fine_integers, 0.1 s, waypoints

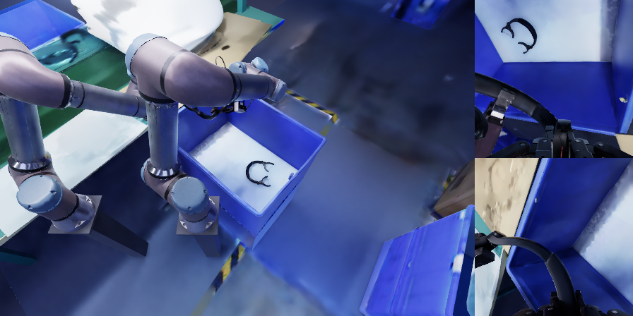R 477 -299 107, -12 65 -75, -11 -76 -64, 21. L 550 -218 160, 29 -69 -66, 78 57 -25, 16. Camera -303 -409 941, 53 0 -85, 1 -100 0
47734,-29890,10747,-24286,806,1925,2075,54964,-21830,15954,9789,22202,-7525,1633

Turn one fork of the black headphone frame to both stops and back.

47724,-29874,10786,-24276,758,1934,0,54955,-21828,15933,13654,19297,-5590,0
